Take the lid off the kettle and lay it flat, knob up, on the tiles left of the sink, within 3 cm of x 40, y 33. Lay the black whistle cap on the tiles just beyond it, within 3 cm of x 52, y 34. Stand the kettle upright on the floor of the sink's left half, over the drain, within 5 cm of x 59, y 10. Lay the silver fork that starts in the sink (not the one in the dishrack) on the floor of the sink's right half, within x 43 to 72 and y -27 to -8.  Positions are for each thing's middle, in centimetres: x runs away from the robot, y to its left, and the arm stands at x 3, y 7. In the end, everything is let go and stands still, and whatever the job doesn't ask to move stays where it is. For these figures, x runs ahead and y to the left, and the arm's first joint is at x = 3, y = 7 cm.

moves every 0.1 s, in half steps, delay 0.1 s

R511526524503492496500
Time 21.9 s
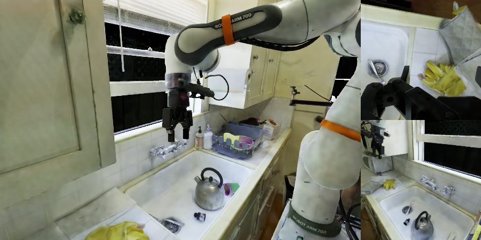C516 R501562382504596473447479418088e609478359

R524550548503484490500
R538584580508472485490
R547606601509464481490
R549618612509458477485
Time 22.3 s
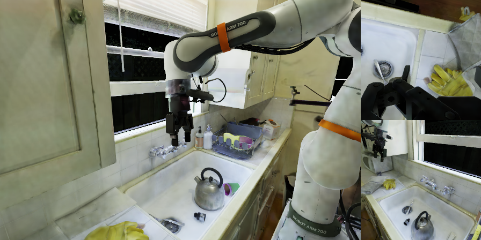C516 R505571390513596477454485412078e605478362

R551622614509454475494
R549620614511452475489
R549618614511450475495
R549616614512448473489
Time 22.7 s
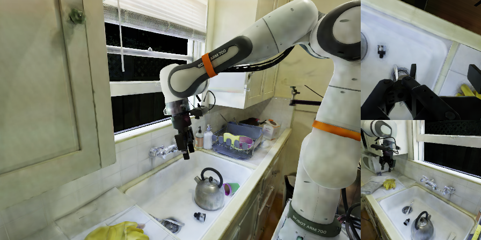C516 R514589407530595487474495404067e594480369

R549616614512446473494
R549616616512444471490
R549616616512442471495
R549616616512440469491
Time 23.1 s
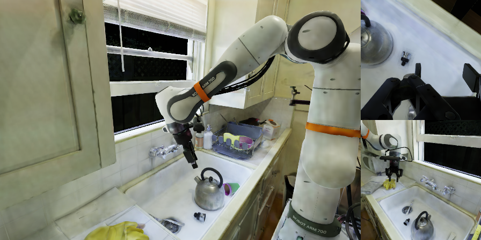C516 R522607424545589504501504400056e583483378

R547616615512440469495
R547616613513438467492
R547616613513436465500
R547616613513434465493
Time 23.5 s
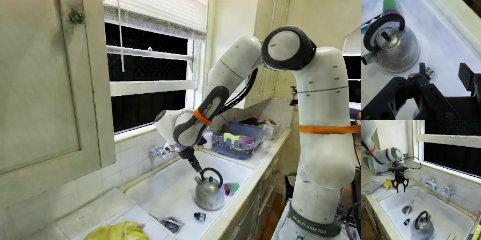C516 R530625441555579527532509406047e572490386

R545616613513432463500
R543614611513432463493
R542612609513432461500
R533602595515438466494
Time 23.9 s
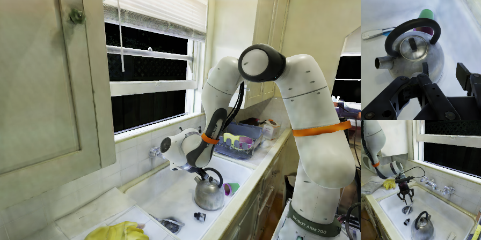C516 R538640456556567549561506421041e563498394

R525590586514446472500
R506558557510464483500
R493530535507480493500
R483508520506490501500
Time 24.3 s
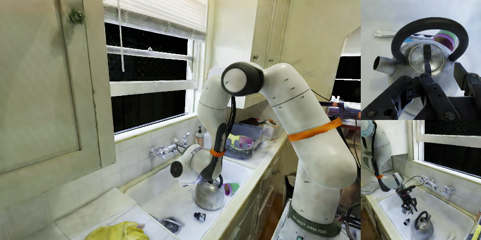C516 R545654467551555565580498440037e554509399

R480496513506494503500
R485492510505496505500
R491496507
hold
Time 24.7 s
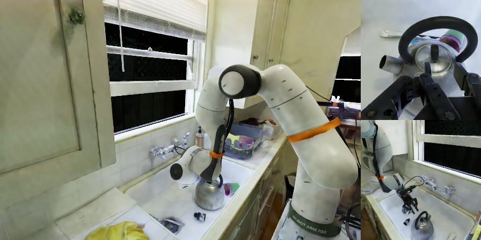C516 R542653469549554568581500442037e553510399

hold
hold
hold
R503500496
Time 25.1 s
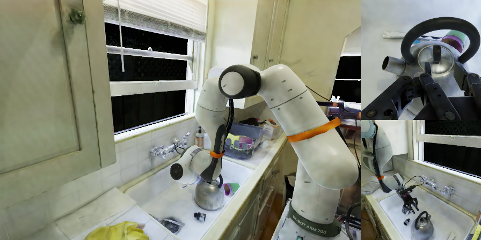C516 R542653469549554568581501442037e553510399

R503500496
R503500496
R503500496
R503500496
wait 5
R515512520
R531526541
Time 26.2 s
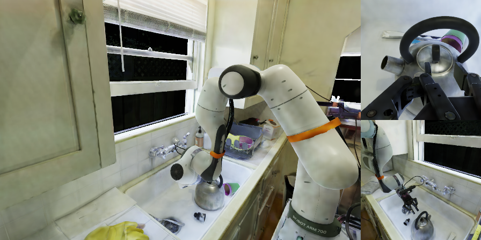C516 R542653469549554568581501442037e553510399

R546542561
R557554572
R547556567
R534552559
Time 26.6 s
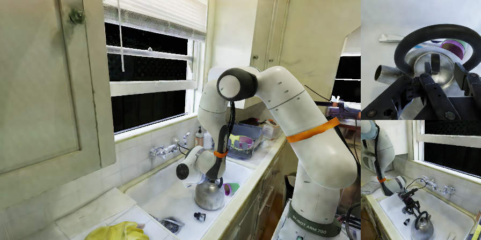C516 R550658477548554568581501442037e553513402

R515538540
R500526526
R494516517
R492512513
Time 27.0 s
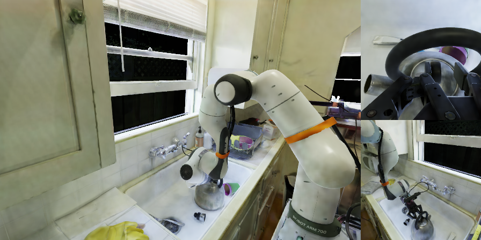C516 R553661481549555568581500442037e553516406

R494510511
R494510511
R497510510500500500463
R499508508500500498463
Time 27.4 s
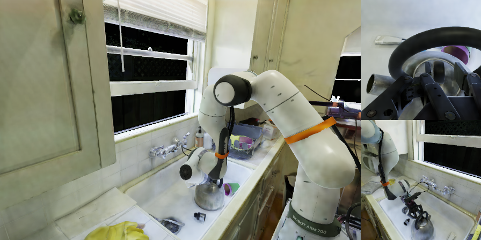C516 R552662482549555568581501442035e552517406

R501506504498500498465
R502502502498500500475
R502498500498500500484
R502500500498500500485
